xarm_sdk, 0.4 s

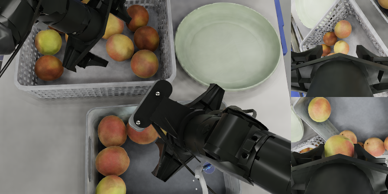R 270 -32 116, 46 26 -85, -79 56 -26, 50. L 447 78 116, 28 -42 -87, -74 48 -47, 78. Camera 3 1 726, 47 2 -88, 1 -100 -2
right.set_servo_cartesian([270.1, -31.6, 115.7, -163.2, 27.5, -117.3])
right.set_gripper_position(504)
left.set_servo_cartesian([447.0, 78.1, 116.2, -151.5, -9.9, -128.5])
left.set_gripper_position(787)

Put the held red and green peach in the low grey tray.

right.set_servo_cartesian([274.8, -28.7, 112.0, -154.8, 23.2, -120.5])
right.set_gripper_position(461)
left.set_servo_cartesian([464.6, 82.9, 104.7, -157.0, -6.5, -118.9])
left.set_gripper_position(797)
